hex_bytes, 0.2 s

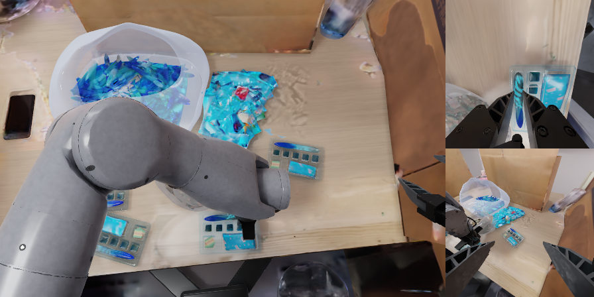R 345 518 193, -39 59 71, 87 -2 49, 82. L 41 818 182, -10 99 4, 5 5 -100, 14. Camera 848, 0 91 41, 100 0 0

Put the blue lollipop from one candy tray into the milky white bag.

8008008008008008000157F97FD7B3800800800E14
